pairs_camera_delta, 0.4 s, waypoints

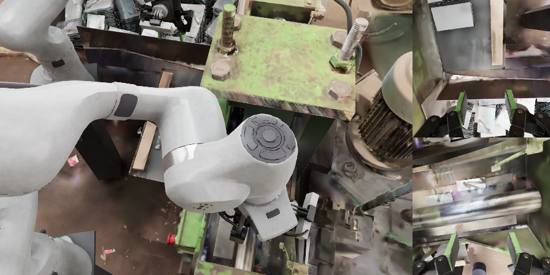R 80 162 721, 2 47 88, -35 83 -44, 72. L -105 -302 1029, 1 49 87, -98 -15 9, 59. Camera 974, 0 -49 -87

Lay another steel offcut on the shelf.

R: position x=+65 y=+25 z=+27 rotation rx=-0.8 ry=-1.8 rz=-0.9 grip=-1 | L: position x=+0 y=+0 z=+0 grip=+1
